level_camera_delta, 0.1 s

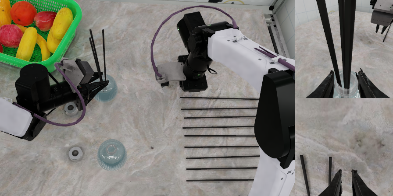R 173 669 387, -2 100 8, -12 -8 99, 13. L -69 633 372, 82 21 53, 54 -1 -84, 29. Camera 708, 8 89 45, 100 -9 0

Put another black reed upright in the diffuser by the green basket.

R503504485494504499501 L500500500500500500490
